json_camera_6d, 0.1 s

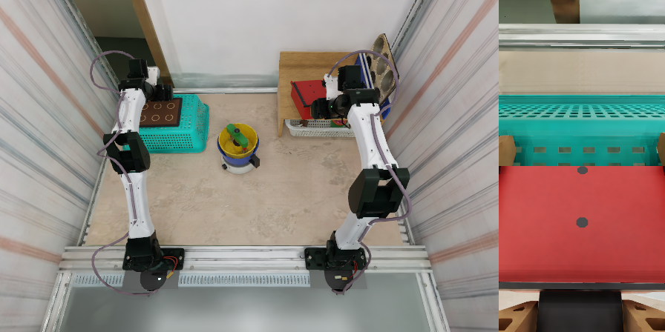R 250 -189 931, -16 -9 98, 98 -11 15, 44. L -377 -296 1124, 0 -17 98, 100 -3 -1, 81. Camera 960, -1 -48 -88
{"right": {"position": [0.250, -0.189, 0.931], "rotation": [-0.096, -0.990, -0.108, 0.982, -0.111, 0.152], "gripper": 0.044}, "left": {"position": [-0.377, -0.296, 1.124], "rotation": [-0.029, -0.985, -0.173, 1.000, -0.028, -0.008], "gripper": 0.081}}

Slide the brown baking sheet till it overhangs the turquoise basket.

{"right": {"position": [0.262, -0.244, 0.939], "rotation": [-0.017, -0.969, -0.246, 1.000, -0.021, 0.015], "gripper": 0.000}, "left": {"position": [-0.376, -0.298, 1.120], "rotation": [-0.027, -0.986, -0.167, 1.000, -0.025, -0.012], "gripper": 0.082}}
